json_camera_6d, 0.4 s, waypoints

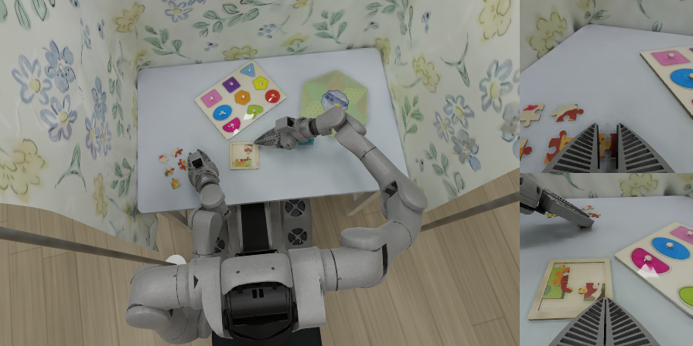R -7 -114 1345, -78 17 60, 2 -96 29, 0. L -241 -69 1332, -33 -50 80, 90 -41 12, 22. Camera 1272, -1 -29 -96
{"right": {"position": [-0.007, -0.114, 1.345], "rotation": [-0.621, -0.243, -0.745, 0.022, -0.956, 0.294], "gripper": 0.000}, "left": {"position": [-0.241, -0.069, 1.332], "rotation": [-0.270, -0.766, -0.583, 0.905, -0.409, 0.118], "gripper": 0.022}}

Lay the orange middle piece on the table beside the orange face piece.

{"right": {"position": [-0.005, -0.113, 1.348], "rotation": [-0.618, -0.249, -0.746, 0.035, -0.956, 0.290], "gripper": 0.000}, "left": {"position": [-0.241, -0.067, 1.335], "rotation": [-0.266, -0.767, -0.584, 0.905, -0.407, 0.122], "gripper": 0.019}}
